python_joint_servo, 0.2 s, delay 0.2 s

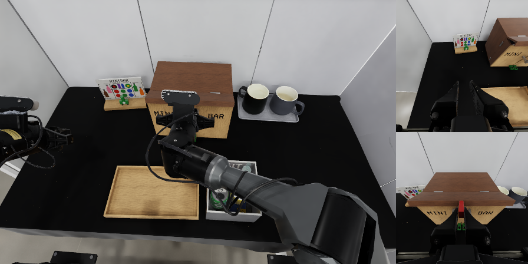R joints 56 107 -82 -71 54 96, 397 -14 210, 90 -3 -43, -3 -100 0, 10. L joints -4 58 -53 1 44 -1, 298 299 226, 68 -1 -73, -2 -100 0, 22. Camera 21 -49 638, 57 1 -82, 2 -100 0
right.servo_j([0.983, 1.872, -1.433, -1.241, 0.948, 1.672])
right.gripper.move(0.010)
left.servo_j([-0.065, 1.006, -0.924, 0.013, 0.776, -0.025])
left.gripper.move(0.022)

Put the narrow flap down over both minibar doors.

right.servo_j([0.979, 1.900, -1.401, -1.232, 0.924, 1.699])
right.gripper.move(0.024)
left.gripper.move(0.023)
